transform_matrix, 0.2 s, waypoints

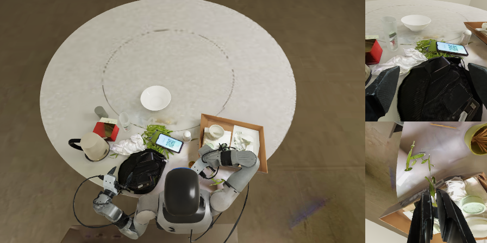R 197 -132 148, -5 -20 -98, 79 59 -17, 6. L 164 289 176, 90 -35 -24, -35 -93 4, 82. Camera -89 9 1140, 48 -1 -88, -1 -100 0
right matrix: -0.615 0.787 -0.053 0.197 0.778 0.595 -0.203 -0.132 -0.128 -0.166 -0.978 0.148; gripper: 0.006
left matrix: 0.243 -0.354 0.903 0.164 -0.048 -0.934 -0.353 0.289 0.969 0.043 -0.244 0.176; gripper: 0.082

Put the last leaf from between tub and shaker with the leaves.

right matrix: -0.576 0.817 -0.017 0.169 0.804 0.563 -0.192 -0.180 -0.148 -0.124 -0.981 0.103; gripper: 0.002
left matrix: 0.242 -0.353 0.904 0.164 -0.049 -0.935 -0.352 0.289 0.969 0.041 -0.244 0.176
